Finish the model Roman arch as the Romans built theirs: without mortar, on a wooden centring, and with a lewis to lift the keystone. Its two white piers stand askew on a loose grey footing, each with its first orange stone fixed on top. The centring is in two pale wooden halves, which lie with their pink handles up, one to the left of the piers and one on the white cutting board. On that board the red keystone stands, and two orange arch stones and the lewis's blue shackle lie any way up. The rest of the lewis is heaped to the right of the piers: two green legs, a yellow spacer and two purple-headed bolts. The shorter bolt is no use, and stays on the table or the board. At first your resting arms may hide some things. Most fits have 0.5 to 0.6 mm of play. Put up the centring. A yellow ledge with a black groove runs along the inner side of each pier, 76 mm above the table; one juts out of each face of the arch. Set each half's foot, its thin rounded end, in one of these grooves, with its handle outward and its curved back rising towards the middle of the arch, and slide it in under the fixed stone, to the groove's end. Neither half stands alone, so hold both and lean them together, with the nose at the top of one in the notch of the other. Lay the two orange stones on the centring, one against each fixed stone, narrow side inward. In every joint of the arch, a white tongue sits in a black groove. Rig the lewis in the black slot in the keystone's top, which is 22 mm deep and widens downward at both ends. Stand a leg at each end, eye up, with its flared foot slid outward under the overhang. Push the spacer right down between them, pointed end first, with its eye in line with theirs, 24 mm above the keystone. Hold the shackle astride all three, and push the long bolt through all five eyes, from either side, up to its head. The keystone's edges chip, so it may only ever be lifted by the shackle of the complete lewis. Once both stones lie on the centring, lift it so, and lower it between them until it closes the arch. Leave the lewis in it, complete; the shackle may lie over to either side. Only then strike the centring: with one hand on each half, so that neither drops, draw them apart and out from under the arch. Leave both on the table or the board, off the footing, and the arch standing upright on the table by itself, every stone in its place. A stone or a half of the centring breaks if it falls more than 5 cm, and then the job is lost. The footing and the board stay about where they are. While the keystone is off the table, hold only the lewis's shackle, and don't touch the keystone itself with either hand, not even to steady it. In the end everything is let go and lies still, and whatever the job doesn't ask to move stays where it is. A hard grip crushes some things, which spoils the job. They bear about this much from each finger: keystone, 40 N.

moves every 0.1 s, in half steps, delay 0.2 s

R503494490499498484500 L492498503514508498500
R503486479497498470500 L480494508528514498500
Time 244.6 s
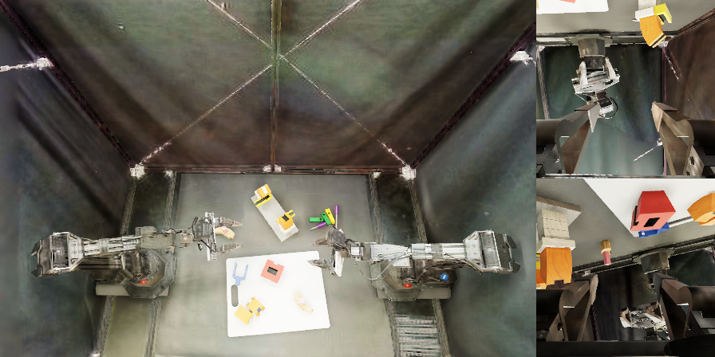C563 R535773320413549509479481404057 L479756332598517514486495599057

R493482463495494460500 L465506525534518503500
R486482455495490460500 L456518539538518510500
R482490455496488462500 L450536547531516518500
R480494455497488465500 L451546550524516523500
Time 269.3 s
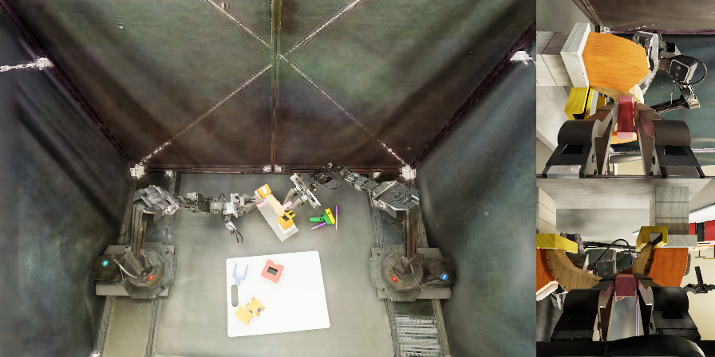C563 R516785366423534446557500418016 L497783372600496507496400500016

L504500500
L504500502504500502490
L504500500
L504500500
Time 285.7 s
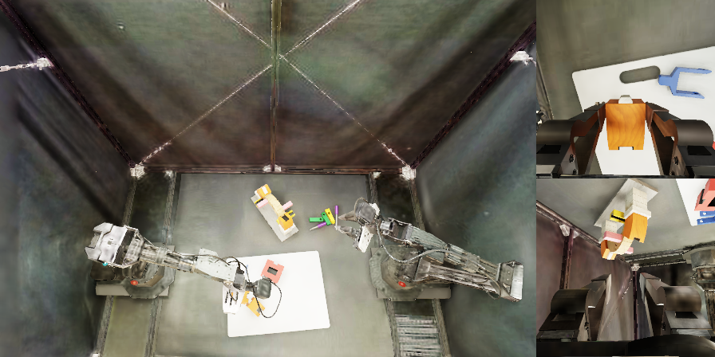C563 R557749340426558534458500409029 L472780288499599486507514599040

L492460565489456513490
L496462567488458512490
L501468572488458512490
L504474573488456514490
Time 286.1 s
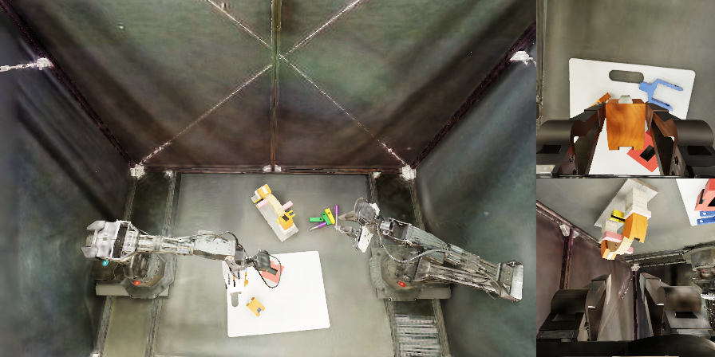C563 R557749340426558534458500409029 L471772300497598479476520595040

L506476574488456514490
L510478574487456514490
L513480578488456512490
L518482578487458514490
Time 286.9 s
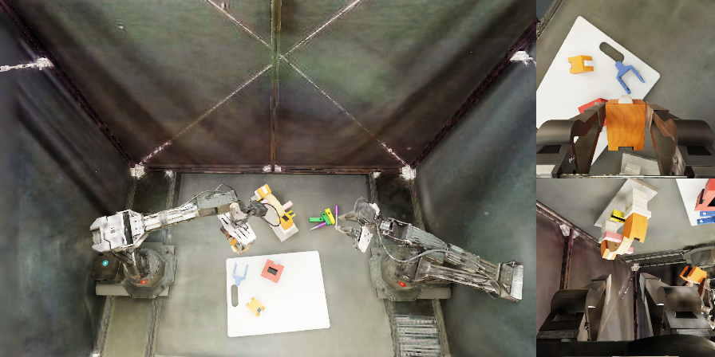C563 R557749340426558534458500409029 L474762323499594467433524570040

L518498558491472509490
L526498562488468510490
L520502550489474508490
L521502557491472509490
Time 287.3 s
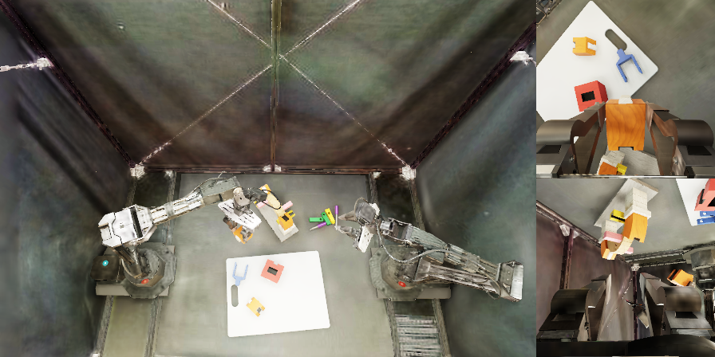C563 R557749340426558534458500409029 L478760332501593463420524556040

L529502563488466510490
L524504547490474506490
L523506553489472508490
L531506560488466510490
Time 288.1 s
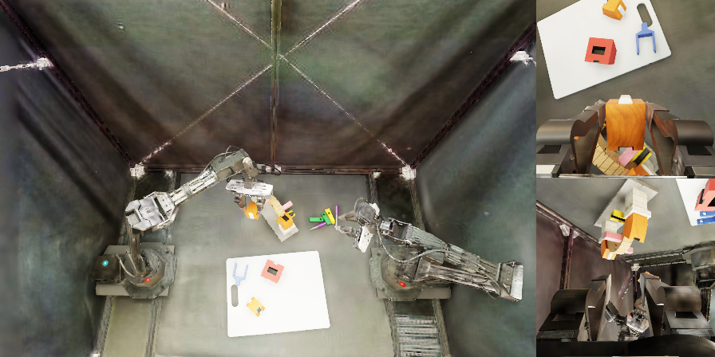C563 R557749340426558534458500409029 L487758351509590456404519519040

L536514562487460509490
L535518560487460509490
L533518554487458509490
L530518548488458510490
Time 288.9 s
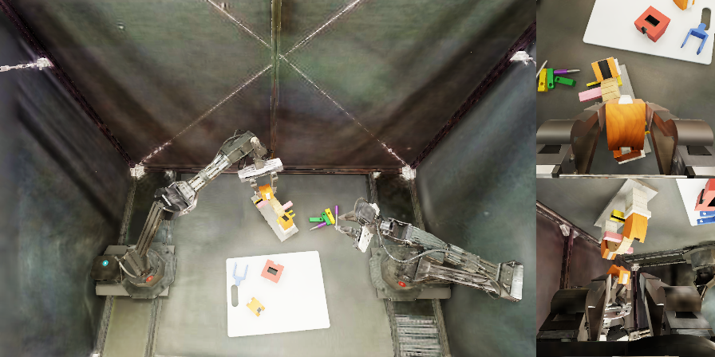C563 R557749340426558534458500409029 L501763370522586454407504463040

L506512519490466506490
L503518513493474505490
L499514506495486502490
L497512505497494501490
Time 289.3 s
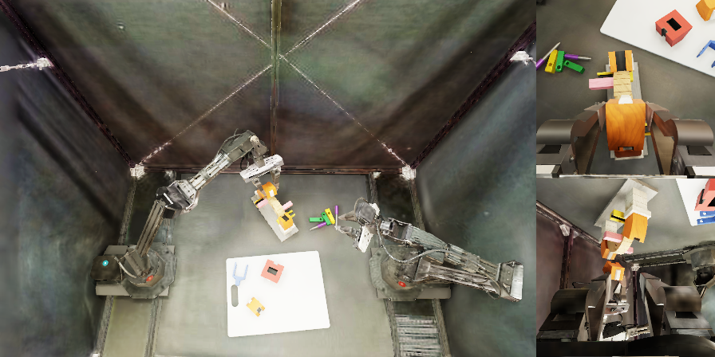C563 R557749340426558534458500409029 L503766373527585455415499448040

L496508503498496499490
L496510505
L496510505498496499490
L493502505
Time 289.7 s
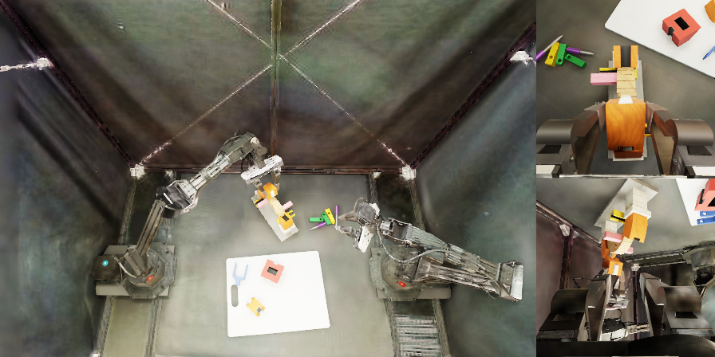C563 R557749340426558534458500409029 L503768374528585455416499446040

L492498503
L492494503
L492492503
L492490503
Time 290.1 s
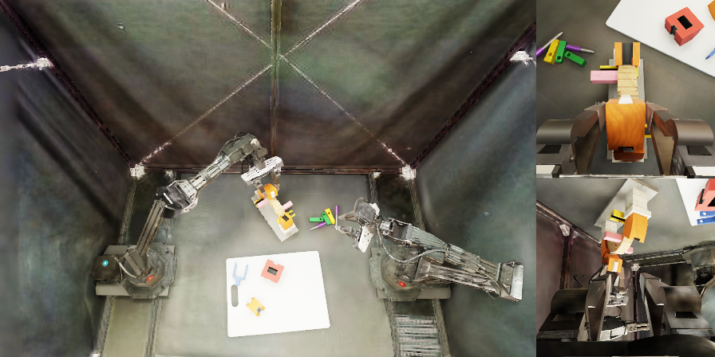C563 R557749340426558534458500409029 L504770374528585455417498444040

L492490503
L494494504
L498496499
hold
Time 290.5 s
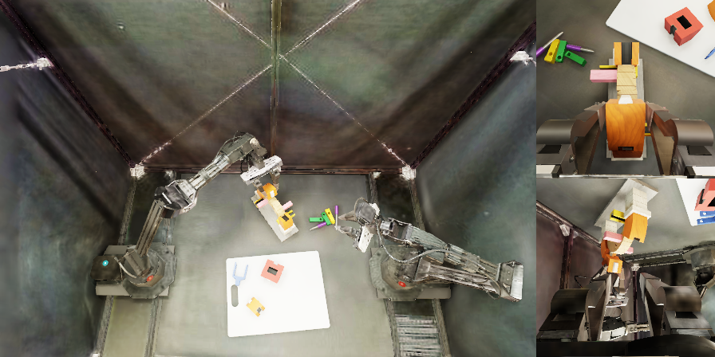C563 R557749340426558534458500409029 L503769374529585455417498444040

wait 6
L499506502
L499512502
L496516503498500499490
L496514505
L496510505
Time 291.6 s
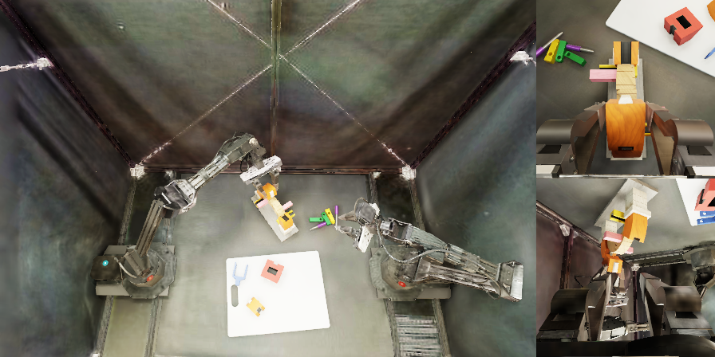C563 R557749340426558534458500409029 L503770374529584454417499445040

L497504505
L498500504
hold
hold
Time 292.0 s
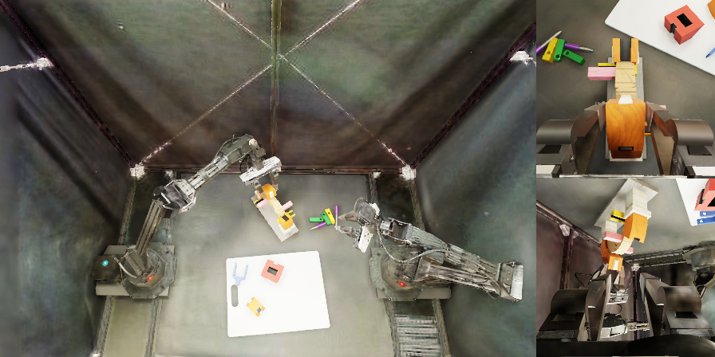C563 R557749340426558534458500409029 L502772375529584454417499444040

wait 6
L500506500
L499508502
L499512502
L499514502
L499518502
L500518500
L499514502
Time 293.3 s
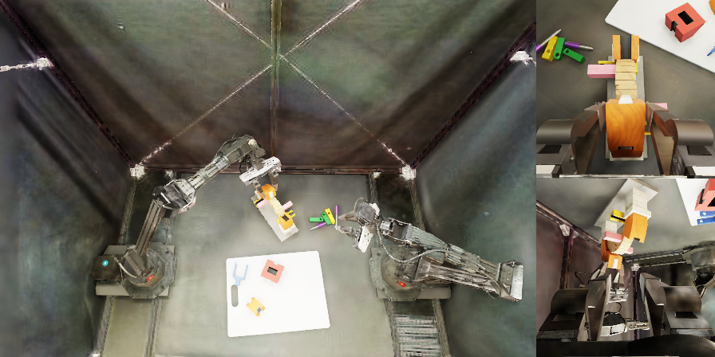C563 R557749340426558534458500409029 L502773375530584454417499444040

L501512503
L502508501
L502508501
L500508504
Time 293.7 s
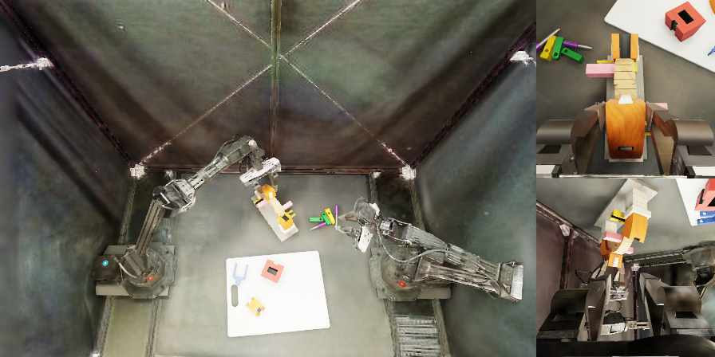C563 R557749340426558534458500409029 L502774375530584454417499444040

L501508503
L501508503
L501506503
L501508503
L501508503
L501508503
L501506503
L501506503
L501506503
L499506502
L499504502
L499506502
R489504481490504497500 L499506502502500501514
R479506461481508493500 L499506502500500500509
R465514440483500485500 L499504502500500500516
R458520435491494482500 L497502496499500502509
R460528440494492481500 L498500495499500502505
R458530441497492483527 L497496501
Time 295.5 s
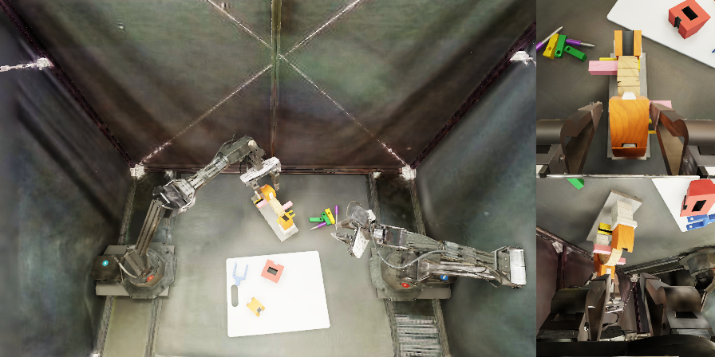C563 R552753332431567529454492411029 L502775376530584455417500444056

R458530441500494482527 L497488505
R458532439503494481515 L497484510
R471518459503494488500 L498486513
R471518464506496492500 L495476515
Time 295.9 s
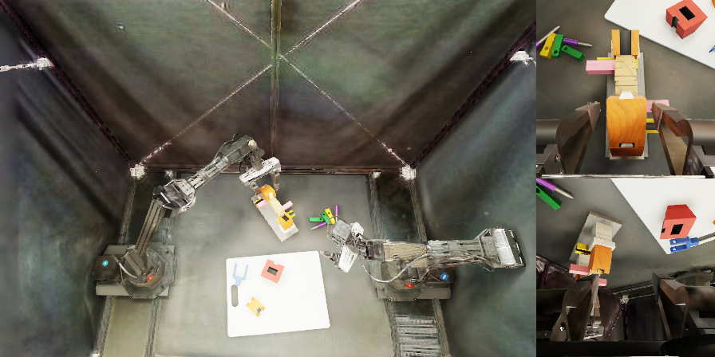C563 R546759322438574525457495410055 L502774375529584455417499445056

R465522458506500492500 L490464515
R458530441508496488500 L488456516
R471518459506496492500 L493464514
R469518463507498495500 L496480509
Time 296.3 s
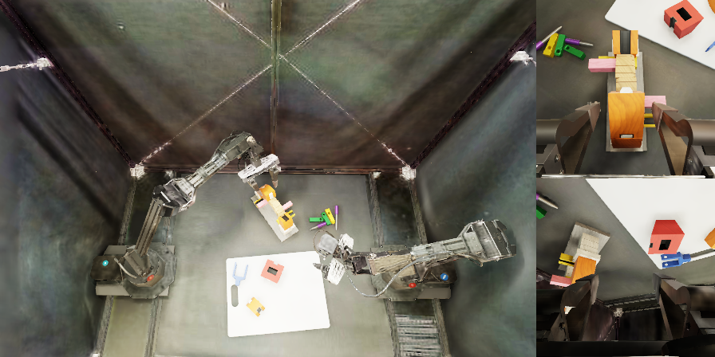C563 R540765314444579526458500409056 L500771377529584455417499445056

R463520457509502495500 L503490504
R456528445512500495500 L504492502
R470516461508498497500 L504494502
R469514463509500500500 L504492502
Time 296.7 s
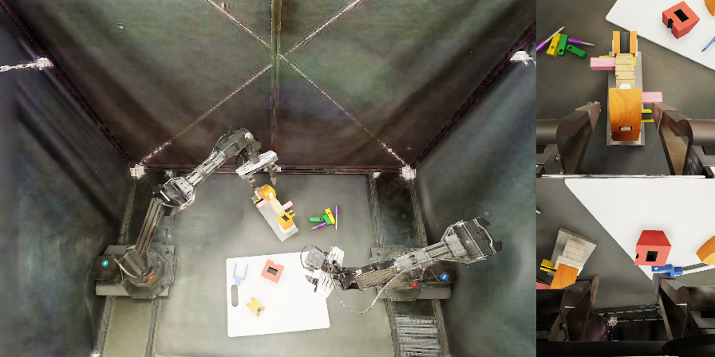C563 R533772305450581530458508410056 L499768379529584455417499444056

R462520459510504503500 L502494501
R457526448513502502500
R469512463510500503500
R468512464509502504500
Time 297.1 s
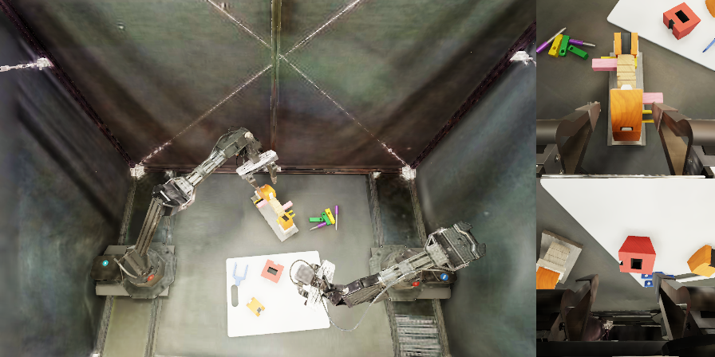C563 R527779297452580535457513411056 L499768379530584455417500444056

R461518461510506507500
R456526449513506511500
R468510462509502509500
R467508464510502512500
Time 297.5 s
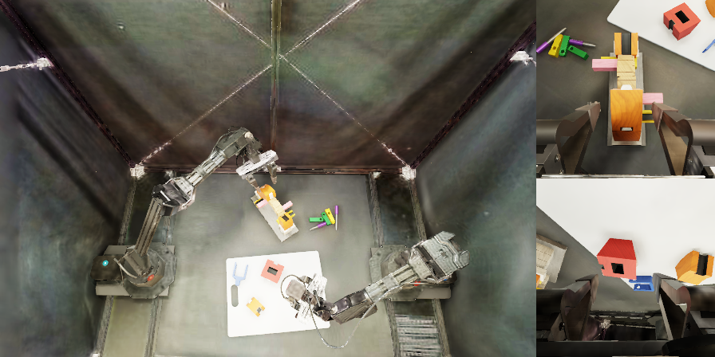C563 R521785290452577541454518413056 L499768379530584455417500444056

R459514462510506516500
R453522450511508519500
R468506462506504514500
R464506464506504519500
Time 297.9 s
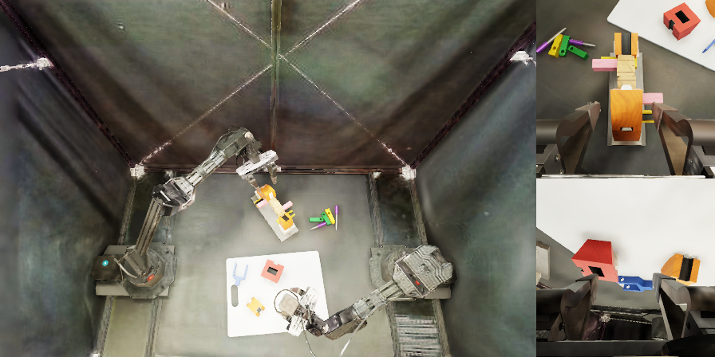C563 R514792283449572547450520416056 L499768379530584455417500444056

R456510463507508526500
R451516454508508529500
R453512455507508532500
R458504464505508536500
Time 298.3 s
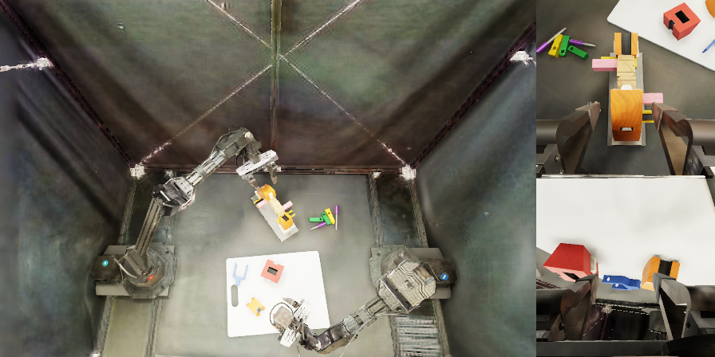C563 R509797277445566552445519418056 L499768379530584455417500444056

R462498473504506533500
R476488481503502521500
R478482487503504526500
R478482491502506532500
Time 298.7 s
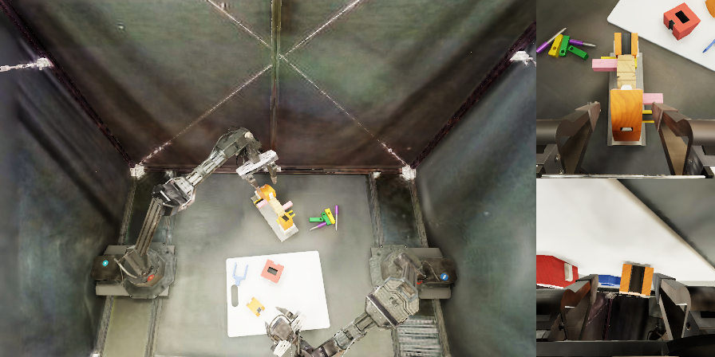C563 R502804271438555556439512422056 L499768379530584455417500444056

R478482489502506532500
R479476497502502523500
R481472502499500515500
R483470507498500513500
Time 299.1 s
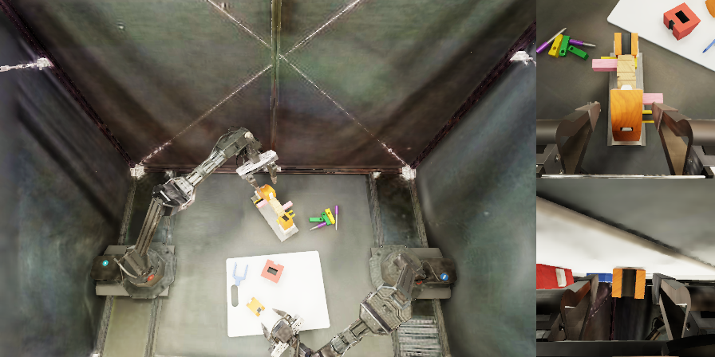C563 R500806271434546559435505424056 L499768379530584455417500444056

R484472510499500511500
R482472514499502511500
R487472514498502508500
R489472508498502508500
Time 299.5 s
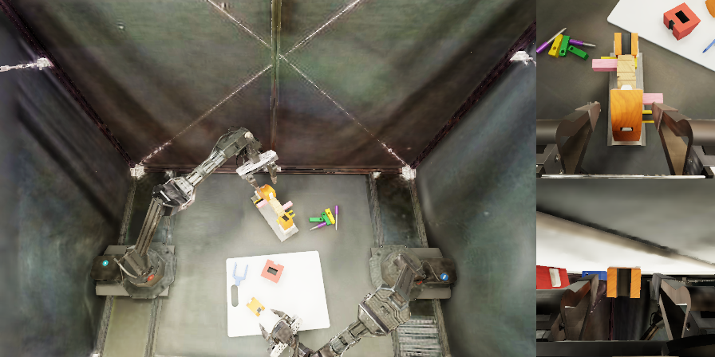C563 R498806271432543559436502423056 L499768379530584455417500444056

R492470503498502508500
R493470501498500508500
R494470504498502508500
R495468502499500506500
R496472503499502506500
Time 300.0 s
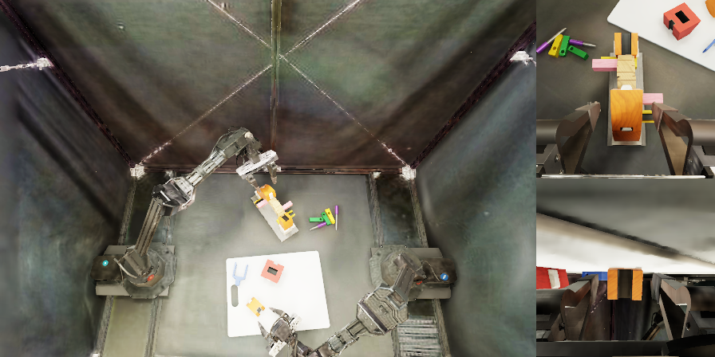C563 R497806272431543559436502424056 L499768379530584455417500444056

R496474503
R497482501
R497490501
R499496502
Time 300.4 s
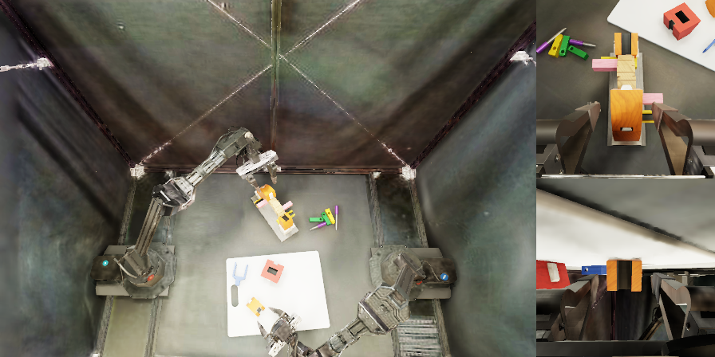C563 R497804272431541559435500424056 L499768379530584455417500444056

hold
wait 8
R488506510
R478510518
R472518526
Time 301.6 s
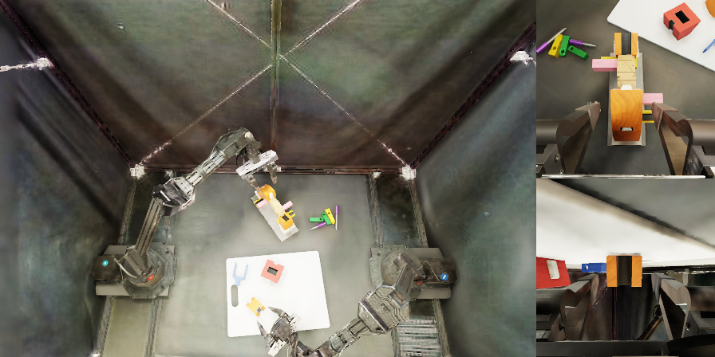C563 R496803272431541559435500424056 L499768379530584455417500444056

R472524524
R476524517
R480522510
R484520505
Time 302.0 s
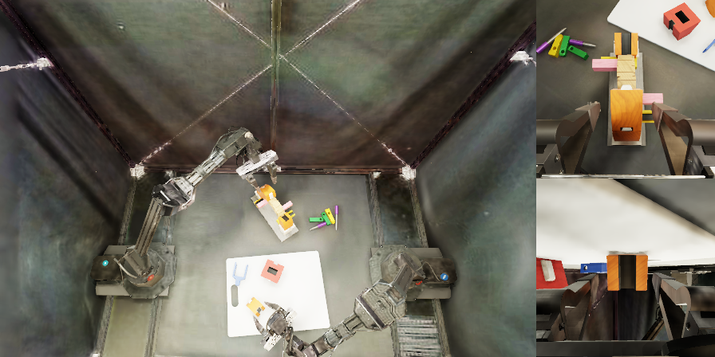C563 R492804277431541560435499424056 L499768379530584455417500444056

R487522505
R486522506
R485522508
R485520508
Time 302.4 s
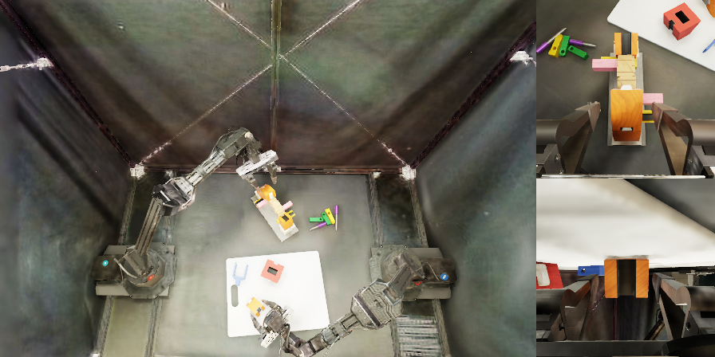C563 R490805278431541559435499424056 L499768379530584455417500444056

R488518505499500497495
R493516501499500497495
R496516498
R496514498
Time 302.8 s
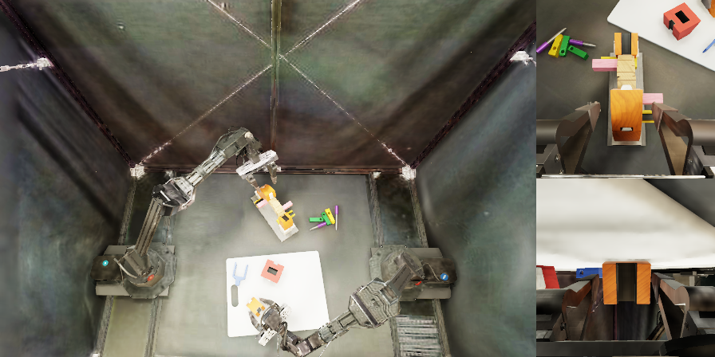C563 R488806280431541559435499424052 L499768379530584455417500444056

R497514496
R497514496
R499512497
R498506499
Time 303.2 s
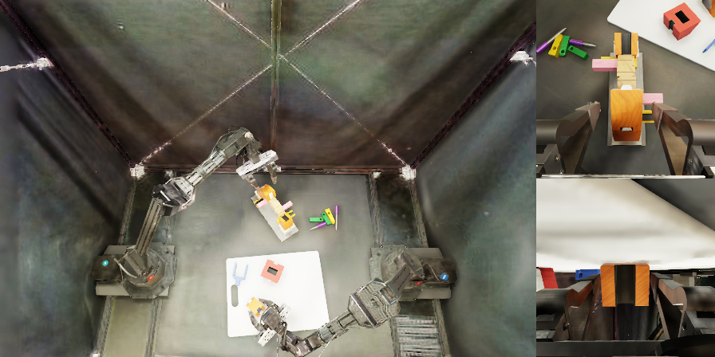C563 R488807280431541559435499424051 L499768379530584455417500444056

hold
hold
hold
R500498500502498501493
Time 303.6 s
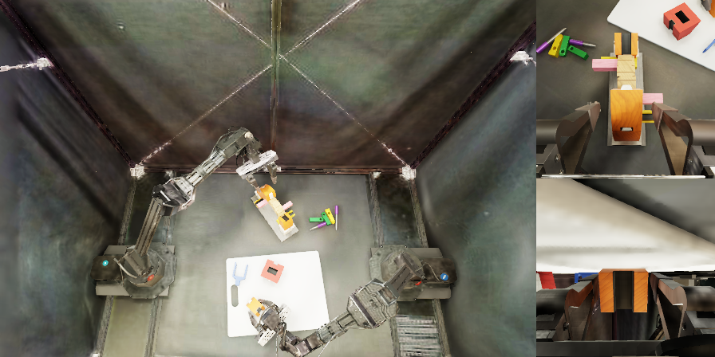C563 R488807279431542559435499424051 L499768379530584455417500444056

R499500502502500501493
hold
hold
hold
hold
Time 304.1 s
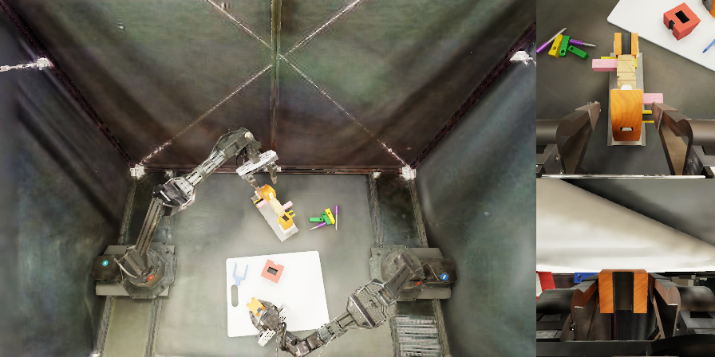C563 R488807279431541559435499424045 L499768379530584455417500444056

R501500498500500500460
R501500498500500500460
R500500500500500500461
R501502498500500500460
R501500498500500500460
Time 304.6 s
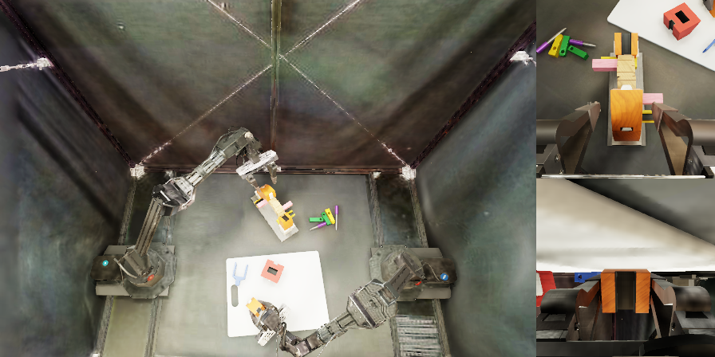C563 R488807280431541560435500424040 L499768379530584455417500444056

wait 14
R498486499483504494490
R498474499470508489490
R497468496458512486490
R495464496455512487490
R494462495455512487490
R493462496455512487490
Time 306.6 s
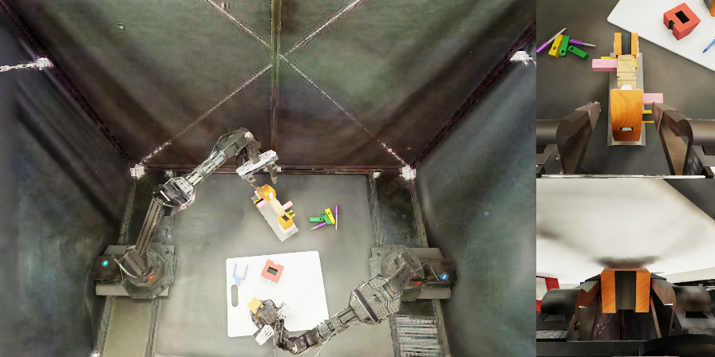C563 R489806279440559554429492430040 L499768379530584455417500444056

R493462496455514487490
R492460494455514487490
R492460494455514487490
R492460494454514489490
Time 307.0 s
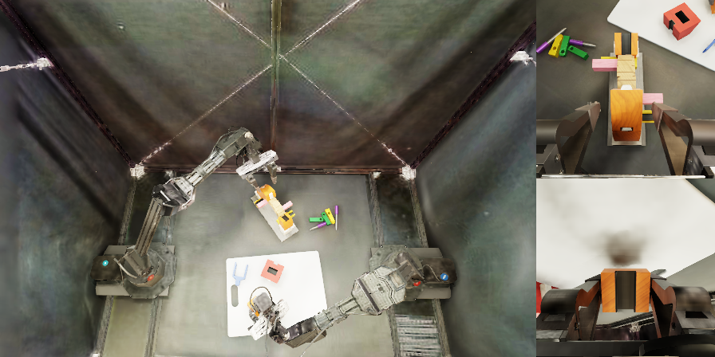C563 R489803279452577542422485439040 L499768379530584455417500444056

R492460494454514489490
R492458494456514490490
R492468494457514488490
R493478492456512485490
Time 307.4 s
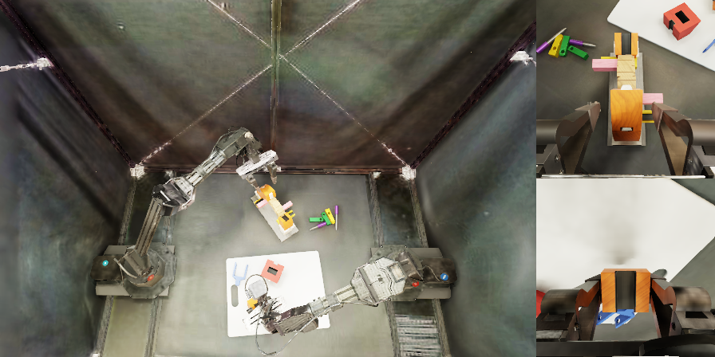C563 R489801279464589526416480450040 L499768379530584455417500444056

R495478493456512485490
R493478496456514485490
R493482496457514483490
R493486496459514484490
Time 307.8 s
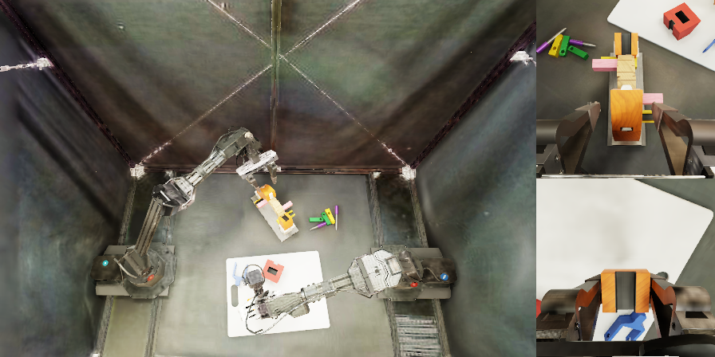C563 R489798279476597505410479462040 L499768379530584455417500444056

R494488495459514484490
R492486494458514486490
R494490495456514485490
R492490494458514486490
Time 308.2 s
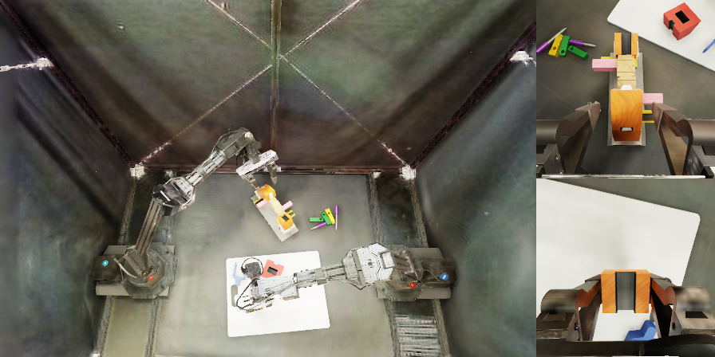C563 R489796278488597480404483477040 L499768379530584455417500444056

R494494495458514486490
R491494496458514486490
R493498496456514485490
R493500496456514485490
